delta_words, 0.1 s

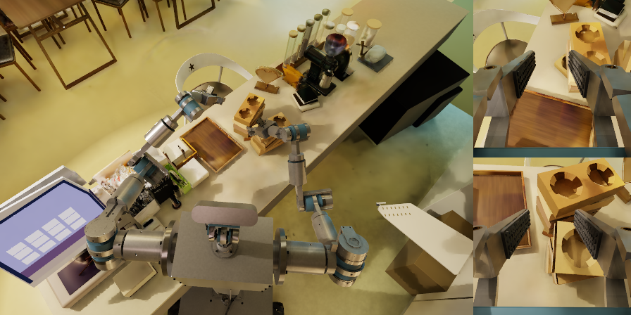R 102 1156 825, -29 72 63, 81 -17 56, 54. L -70 1076 935, 35 70 62, 87 0 -49, 41. Camera 1406, 1 87 48, 100 -2 0

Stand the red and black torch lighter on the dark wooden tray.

R right 0 open 2 L right 0 tipaway 0 open 1
